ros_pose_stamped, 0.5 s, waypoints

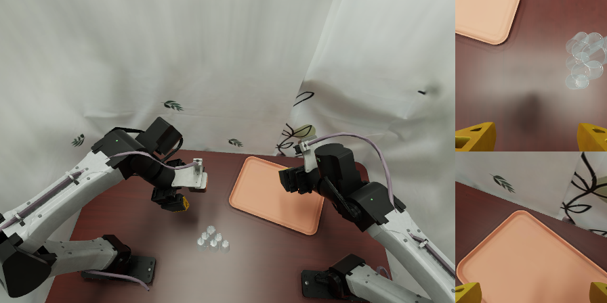R 247 -166 234, 69 31 -65, 42 -91 1, 69. L 158 121 212, 1 -47 -88, -100 -1 0, 52. Camera -138 4 871, 55 3 -83, 8 -100 2
right_pose: {position: {x: 0.2475, y: -0.1664, z: 0.2339}, orientation: {x: -0.887, y: -0.199, z: -0.407, w: 0.086}}
right_gripper: {position: 0.0695}
left_pose: {position: {x: 0.1583, y: 0.1214, z: 0.2120}, orientation: {x: 0.689, y: -0.683, z: 0.173, w: 0.168}}
left_gripper: {position: 0.0516}

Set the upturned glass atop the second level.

right_gripper: {position: 0.0698}
left_pose: {position: {x: 0.1567, y: 0.1193, z: 0.2127}, orientation: {x: 0.683, y: -0.685, z: 0.174, w: 0.183}}
left_gripper: {position: 0.0519}
